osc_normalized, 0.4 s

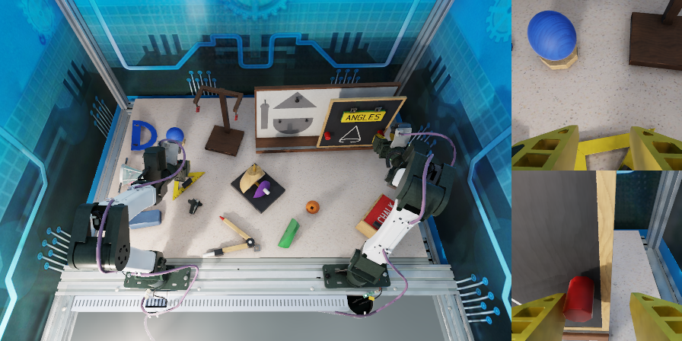R 467 -472 110, 97 7 -24, 6 -100 -2, 45. L 373 270 96, 77 -14 -63, -16 -99 2, 37. Camera -158 -4 961, 50 0 -87, -1 -100 -1

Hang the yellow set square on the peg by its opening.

[-0.235, -0.005, 0.030, 0.008, 0.020, -0.006, 0.02, -0.114, -0.011, 0.091, 0.236, 0.448, -0.268, 0.23]
